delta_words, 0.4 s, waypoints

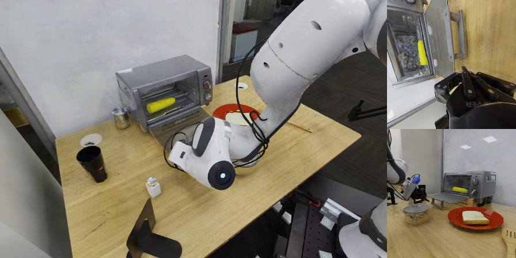R -54 576 522, -35 59 73, 26 81 -53, 0. Camera 615, 0 65 76, 100 0 0

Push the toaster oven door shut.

R left 10 up 30 away 16 tipaway 2 ccw 1 tipleft 1 open 1
